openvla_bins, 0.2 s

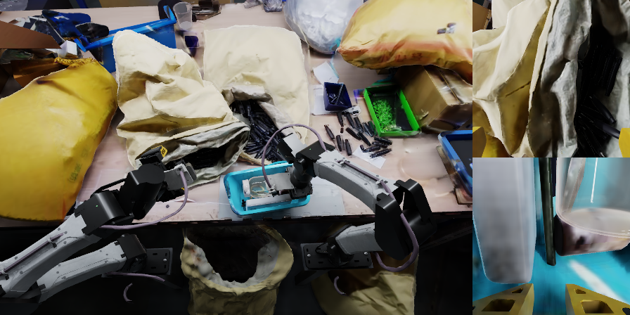R 186 105 910, -2 45 89, -17 -88 44, 18. L -178 24 774, 25 -48 84, 42 84 35, 84. Camera 926, -2 -50 -87

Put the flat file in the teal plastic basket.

128 125 123 128 128 128 48 128 128 128 128 128 128 227
